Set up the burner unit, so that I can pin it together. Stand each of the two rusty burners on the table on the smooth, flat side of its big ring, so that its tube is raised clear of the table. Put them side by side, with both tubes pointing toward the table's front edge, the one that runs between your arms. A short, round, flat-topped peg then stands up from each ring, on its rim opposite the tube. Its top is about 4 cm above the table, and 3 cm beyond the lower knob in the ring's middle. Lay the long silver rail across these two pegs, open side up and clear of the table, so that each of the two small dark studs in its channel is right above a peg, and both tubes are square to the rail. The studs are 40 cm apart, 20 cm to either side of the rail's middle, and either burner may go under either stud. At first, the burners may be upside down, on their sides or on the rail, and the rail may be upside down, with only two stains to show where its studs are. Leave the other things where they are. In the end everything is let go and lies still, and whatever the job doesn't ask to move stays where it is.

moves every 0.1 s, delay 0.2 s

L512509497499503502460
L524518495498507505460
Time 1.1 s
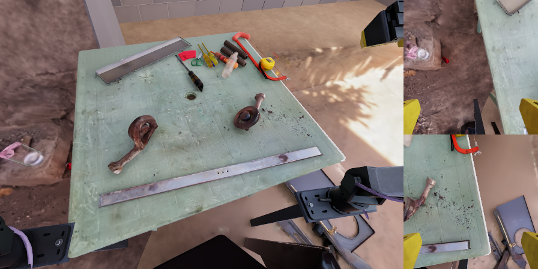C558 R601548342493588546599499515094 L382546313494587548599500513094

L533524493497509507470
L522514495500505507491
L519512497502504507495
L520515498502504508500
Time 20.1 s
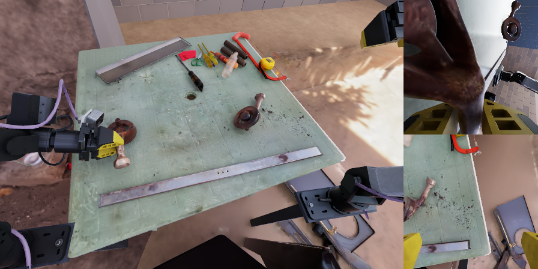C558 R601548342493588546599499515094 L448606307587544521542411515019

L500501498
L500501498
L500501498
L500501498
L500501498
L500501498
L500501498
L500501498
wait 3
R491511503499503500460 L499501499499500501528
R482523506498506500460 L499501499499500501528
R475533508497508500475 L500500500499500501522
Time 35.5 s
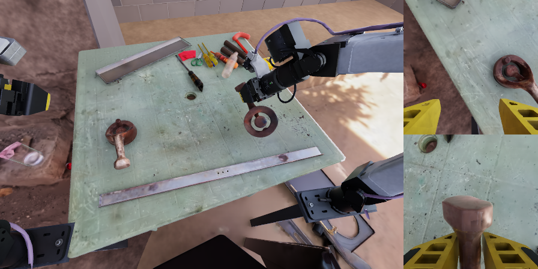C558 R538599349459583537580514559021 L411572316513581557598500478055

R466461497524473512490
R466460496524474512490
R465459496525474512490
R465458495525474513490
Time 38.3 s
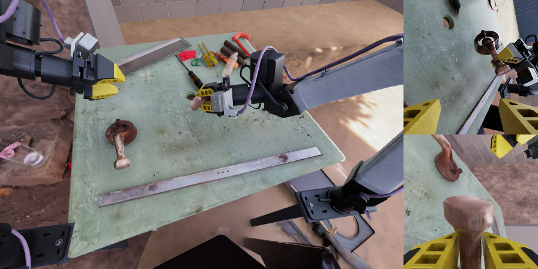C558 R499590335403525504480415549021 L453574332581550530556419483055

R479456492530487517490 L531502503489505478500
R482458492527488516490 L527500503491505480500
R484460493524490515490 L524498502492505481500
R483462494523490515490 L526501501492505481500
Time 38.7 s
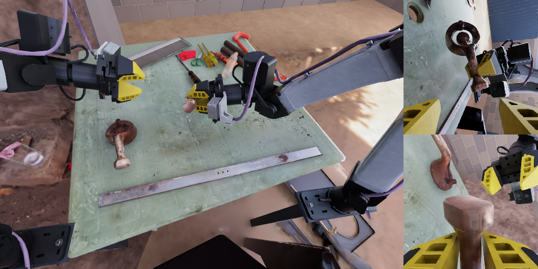C558 R494588334401516495483405525021 L465576336592531523533406491055

R485465494519492513490 L519506498492505487500
R487465494517493512490 L515505497493505489500
R489465495515494512490 L513502497494504490500
R489465496514494512490 L513505497494504490500
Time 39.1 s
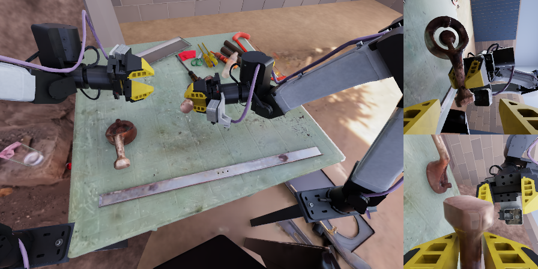C558 R491587333401513491486402515021 L471575339596518520519402495055

R489466496514495511490 L513509496493504492500
R490466496513495511490 L511511495493504493500
R490466496512495511490 L510511495494504494500
R490466497512496511490 L510511495494504494500
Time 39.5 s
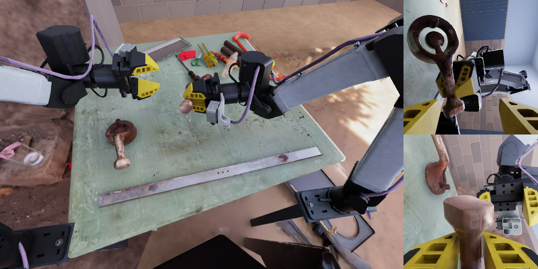C558 R491587333401512490487402512021 L475573340598509519510401497055

R490467497511496510490 L508511495494503495500
R491467497511496510490 L505511495495503497500
R491468497511496510490 L503510494496502498500
R491468497510496510490 L502511494496502500500
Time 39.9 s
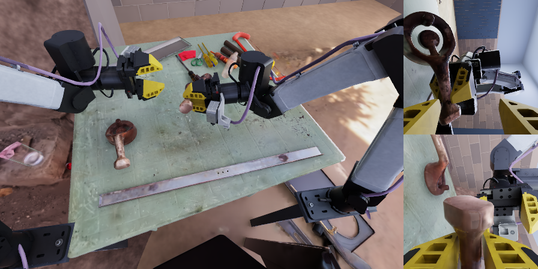C558 R491586333401511489487401511021 L477574341598504517505400498055

R491468498510497510490 L501514494496502500500
R491468498510497510490 L501516494495502501500
R491468498510497510490 L501516494495502501500
R491468498510497510490 L501517494495502501500
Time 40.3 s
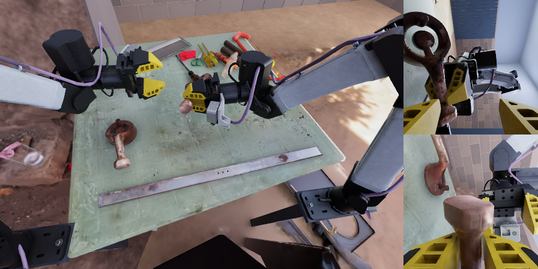C558 R491586332401511489487401511021 L477572341598502517503400498055

R491468498510497510490 L501517494495502501500
R492471498509497509490 L501517494495502502500
R496478498507498507490 L501518494495502502500
R499488498504499504490 L501518494495502502500
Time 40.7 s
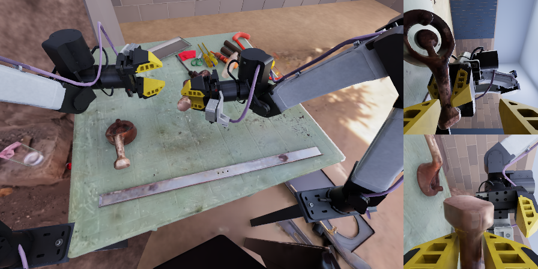C558 R489581332401507487493400505021 L477572341598502517502400497055

R500493499503500502490 L501518494495502502500
R500494499 L501518494495502502500
R500494499 L501518494495502502500
R500494499 L501517495495502502500
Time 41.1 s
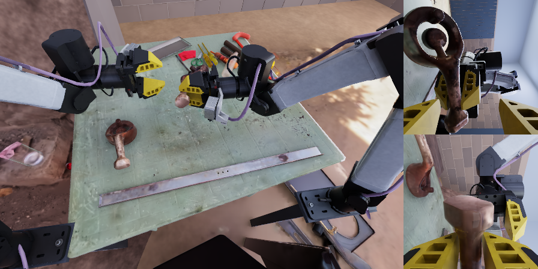C558 R488580332401505487495400503021 L477572341598502517502400497055

R501494500 L501513496496502501500
R501494500 L501506498
R501494500 L501503498
R501494500 L500502498
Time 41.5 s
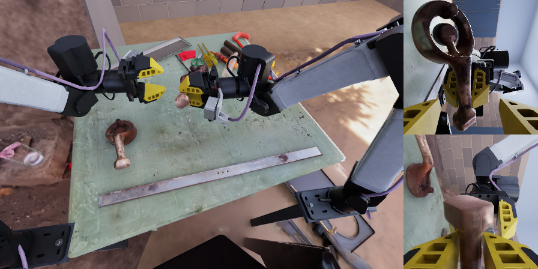C558 R488580332401505487495400503021 L477576340599504516504400501055

R501495500 L500502498
R501495500 L500501499
R501495500
R501495500
R501495500
R501495500
R501495500 L506503499
R501496500 L511505498499500498500
R501496500 L515506498499499497500
R501498500 L516504500500498496500
L515499503501497496500
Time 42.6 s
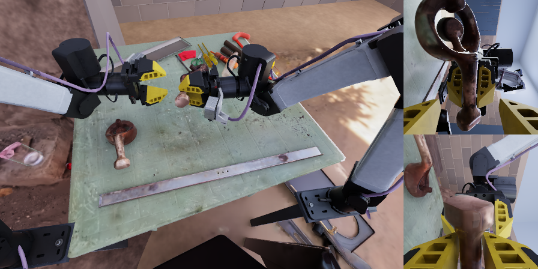C558 R488579332401504487495400502021 L480577338599504513503400503055

L515496506502497497500
L516493508502497498500
L516491510503497498500
L512490510503496498500
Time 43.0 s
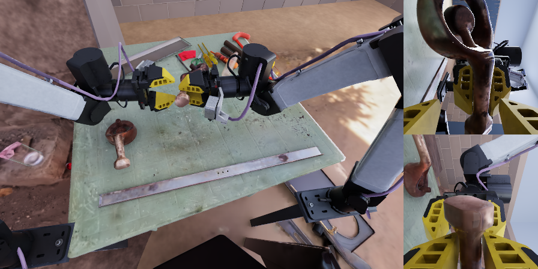C558 R488578332401504487496400501021 L485580337599502512502400505055

L509492510502496498500
L508493510502496499500
L509493510502497499500
L509492509502497499500
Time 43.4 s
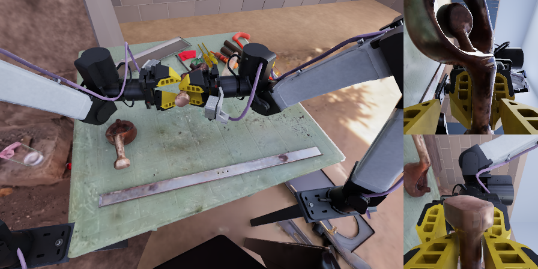C558 R488578332401504487496400501021 L489580337599502513501400504055

L509494509
L509496509
L507497509
L504497508
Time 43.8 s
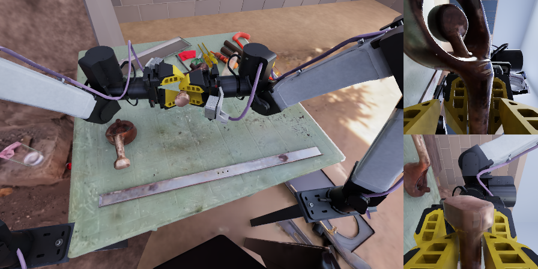C558 R488578332401504487496400501021 L491579338599501513500400503055

L502497507
L502497507
L502497507
L501497507
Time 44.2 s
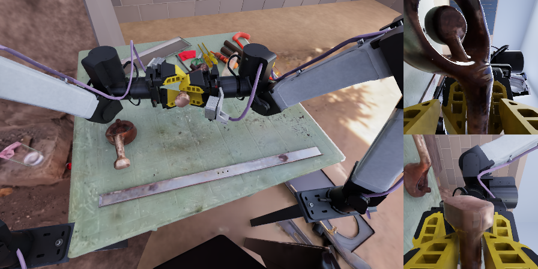C558 R488578332401504487496400501021 L493579338599501514500400503055

L501497507
L501497507
L501497507
L501497507
L501497506
L501499504
L500500502
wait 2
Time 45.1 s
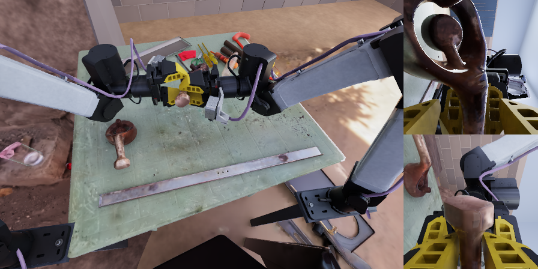C558 R488578332401504487496400501021 L493578340599500515500400503055

hold
L500499501500500500460
L501498501500500500460
L501498501500500500463
R499498501 L500500500499500500480
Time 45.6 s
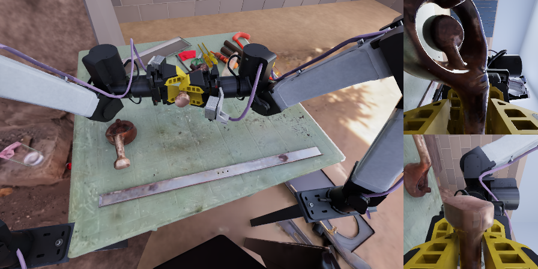C558 R488579332401504487495400502021 L493578340599500515500400502029

R499498501 L500500500499500500480
R499498501 L500500500499500500480
R499498501
R499498501
R499498501
R499498501
R499498501
R499498501
R499498501
R499498501
R499498501
R499498500
R499498500
R499498501
R499498501
R499498501
R499498501
R499498501
R499498500
R499498500
R499498501
R499498501
R499498501
R499498500501500501530
R499498501501500501530
R500499500500500500524
